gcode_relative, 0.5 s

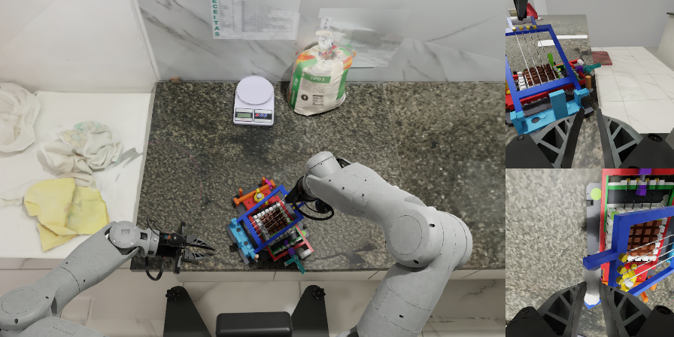R 483 -158 166, 24 12 -96, -47 88 -1, 16. L 330 110 112, -3 -92 -38, -100 4 0, 18. Camera 8 12 1236, 47 -2 -88, -2 -100 2

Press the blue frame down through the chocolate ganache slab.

T1 G91 G1 X10.4 Y-20.5 Z-48.3 A0.0 B0.0 C0.0 S5.4
T2 G91 G1 X0.0 Y0.0 Z0.0 A0.0 B0.0 C0.0 S18.9
